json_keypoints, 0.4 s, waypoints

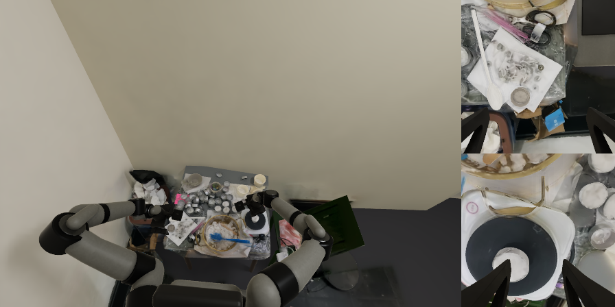R 470 -160 107, -3 15 -99, 93 37 3, 47. L 350 232 155, -1 -30 -95, -100 5 -1, 89. Camera -68 -53 1177, 65 2 -76, 6 -100 3
{"right": {"points": [474.4, -177.8, 225.3, 439.2, -172.1, 105.9, 501.6, -147.1, 107.6]}, "left": {"points": [351.2, 267.9, 269.6, 295.8, 234.5, 154.8, 404.4, 229.0, 155.6]}}

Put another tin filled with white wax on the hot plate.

{"right": {"points": [512.9, -88.9, 220.6, 496.9, -116.6, 100.2, 537.7, -63.5, 101.2]}, "left": {"points": [351.2, 268.2, 269.9, 294.8, 235.6, 155.2, 404.4, 229.5, 155.5]}}
